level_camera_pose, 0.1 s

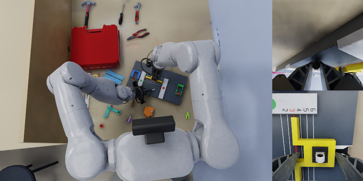R 129 1025 425, 0 100 1, 34 -1 94, 61. L 83 1024 318, 71 65 28, -36 0 93, 11. Camera 1057, 0 95 30, 100 0 0
R532756356500600501534499594061 L521756329571565528464500593011

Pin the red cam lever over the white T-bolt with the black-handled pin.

R532754356500600501534499594062 L521756330571565528464500593000
